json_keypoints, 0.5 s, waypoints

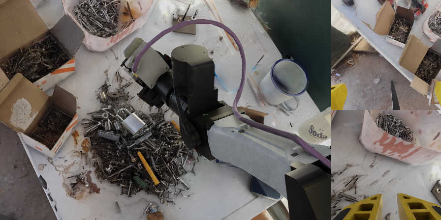R 352 -6 74, 58 57 -58, 81 -36 46, 15. L 275 356 328, 51 2 -86, 2 -100 -1, 94. Camera -3 -7 718, 39 -9 -92, 27 -94 21
{"right": {"points": [282.0, -74.4, 144.0, 337.4, 0.2, 66.1, 366.0, -12.6, 82.1]}, "left": {"points": [213.8, 353.8, 430.9, 276.2, 298.6, 327.3, 274.1, 412.8, 328.1]}}

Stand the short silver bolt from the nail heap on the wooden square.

{"right": {"points": [241.8, -40.3, 172.5, 237.9, 21.3, 67.7, 272.9, 33.9, 81.3]}, "left": {"points": [213.8, 353.8, 430.9, 276.2, 298.4, 327.4, 274.0, 412.8, 328.2]}}
